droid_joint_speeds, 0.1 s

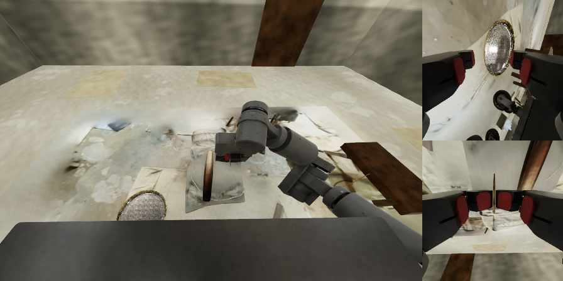R joints 159 -107 29 81 40 -117 78, 555 -121 386, 32 0 -95, 4 100 1, 1. L joints -87 -53 96 36 -139 104 83, 216 552 113, 63 -43 -65, 53 -38 76, 106. Torso joints 74. Base. Camera 137 -1 1007, 67 -3 -74, -2 -100 2

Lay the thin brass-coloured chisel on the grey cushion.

[0.00, -0.10, -0.08, -0.24, 0.00, 0.17, -0.19, 1.00, 0.00, 0.00, 0.00, 0.00, 0.00, 0.00, 0.00, 0.00, 0.000, 0.000, 0.000, 0.00]
